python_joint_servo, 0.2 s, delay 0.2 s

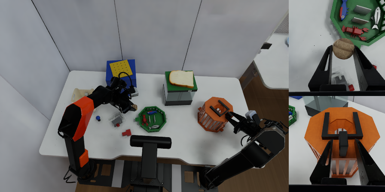R joints -51 98 -55 43 75 -86, 273 -407 150, 76 60 -26, 62 -78 0, 35. L joints -27 107 -81 35 -27 33, 314 90 103, 14 -58 -80, -92 -38 11, 33. Camera -150 5 933, 55 3 -84, 6 -100 0
right.servo_j([-0.897, 1.712, -0.966, 0.758, 1.310, -1.508])
right.gripper.move(0.035)
left.servo_j([-0.472, 1.870, -1.408, 0.617, -0.471, 0.574])
left.gripper.move(0.033)

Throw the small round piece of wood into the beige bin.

right.gripper.move(0.036)
left.servo_j([-0.312, 1.809, -1.421, 0.718, -0.542, 0.700])
left.gripper.move(0.000)
